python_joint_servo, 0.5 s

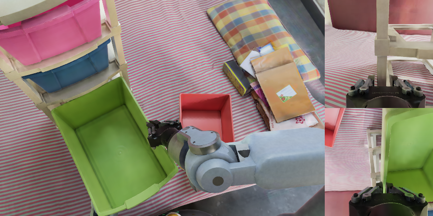R joints -94 -53 113 126 4 11 -64, 378 30 524, 62 32 -71, -33 93 13, 8. L joints 78 -69 -19 -117 -29 17 -43, 484 317 132, 88 34 -35, 36 -93 -1, 33. Camera 106 45 1241, 40 -7 -91, -19 -98 0
right.servo_j([-1.644, -0.919, 1.967, 2.206, 0.078, 0.183, -1.120])
right.gripper.move(0.008)
left.servo_j([1.363, -1.199, -0.323, -2.034, -0.511, 0.295, -0.752])
left.gripper.move(0.033)

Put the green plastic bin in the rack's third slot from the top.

right.servo_j([-1.662, -0.939, 1.952, 2.168, 0.055, 0.199, -1.110])
right.gripper.move(0.000)
left.gripper.move(0.034)
